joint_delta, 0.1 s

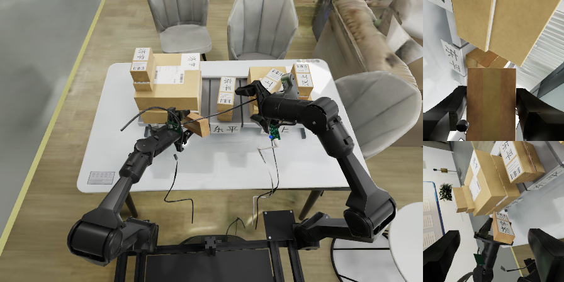R joints 33 77 -99 13 61 71, 286 -58 423, 57 60 -56, -32 -47 -83, 83. L joints -14 67 -46 -78 22 -28, 336 126 272, 75 -55 -37, 51 11 86, 56. Camera -136 49 954, 50 0 -87, -1 -100 -1

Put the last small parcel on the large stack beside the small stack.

R543524493520490557501 L477478477439497483489
